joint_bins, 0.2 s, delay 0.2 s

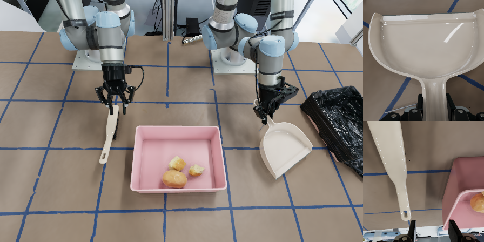R joints 99 -89 144 -191 -93 -172, 474 -181 166, 71 5 -70, 0 100 7, 45. L joints -72 -89 -142 -12 95 -12, 468 411 107, 41 24 -88, 50 -87 0, 31. Camera 874 2 792, -50 7 -86, 3 100 6

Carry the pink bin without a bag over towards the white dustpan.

128 128 128 128 128 128 130 128 128 128 128 128 128 0
